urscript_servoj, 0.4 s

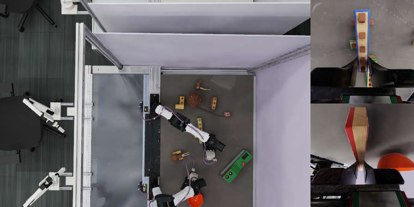R joints 15 98 59 -61 11 -46, 224 -307 39, -14 -22 -96, 88 -47 -2, 15. L joints -31 127 106 -52 23 50, 396 25 57, 3 -49 -87, -99 -10 2, 31. Camera 56 289 2009, -3 2 -100, 100 1 -3
servoj([0.2553, 1.7098, 1.0285, -1.0724, 0.1948, -0.8056]) # right
rq_move(211) # right
servoj([-0.5387, 2.2082, 1.8477, -0.8991, 0.4076, 0.8693]) # left
rq_move(166) # left

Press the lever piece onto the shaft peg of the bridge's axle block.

servoj([0.2601, 1.7128, 1.0649, -1.0796, 0.1973, -0.7804]) # right
rq_move(255) # right
servoj([-0.5398, 2.2094, 1.8483, -0.9070, 0.4038, 0.8580]) # left
rq_move(255) # left
